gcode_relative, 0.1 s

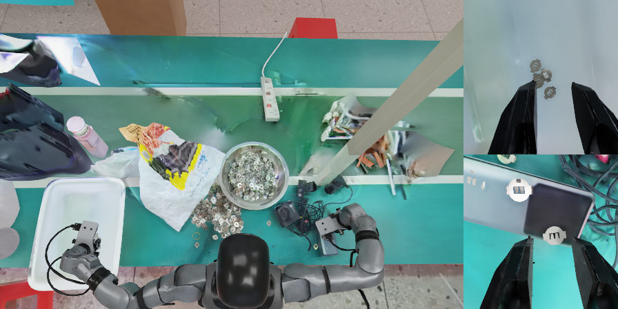R 194 -330 80, -5 4 -100, 93 36 -4, 30. L 105 507 95, 42 12 -90, -13 -97 -19, 29. Camera 26 46 1149, 37 0 -93, 4 -100 2

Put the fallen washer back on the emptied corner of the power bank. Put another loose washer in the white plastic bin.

T1 G91 G1 X-3.7 Y7.0 Z2.4 A-1.7 B0.5 C-1.1 S29.1
T2 G91 G1 X4.1 Y-25.7 Z6.0 A-2.6 B-1.6 C-5.8 S29.0
